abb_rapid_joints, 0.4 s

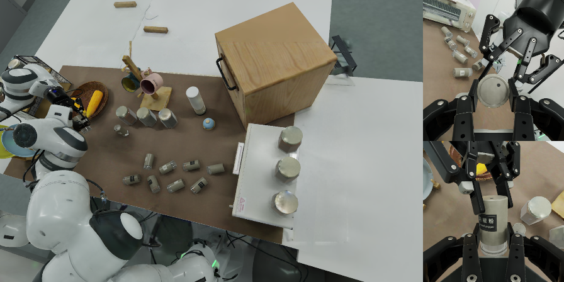R joints 32 12 18 -106 -15 152 19, 471 200 238, 42 39 -82, 68 -73 0, 40. L joints -1 25 9 -92 -58 57 104, 496 225 259, -54 -81 -23, -80 40 45, 40. Camera 246 -572 936, 31 23 -92, 20 -96 -17
T_ROB_R: MoveAbsJ [32.1,12.5,18.5,-106.3,-15.2,152.0,18.6], vmax, fine, tool0;
T_ROB_R: g_MoveTo 39.8;
T_ROB_L: MoveAbsJ [-0.5,25.1,9.1,-91.7,-58.2,57.3,104.0], vmax, fine, tool0;
T_ROB_L: g_MoveTo 40.5;

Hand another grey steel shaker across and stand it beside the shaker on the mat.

T_ROB_R: g_MoveTo 68.0;
T_ROB_L: g_MoveTo 0.7;
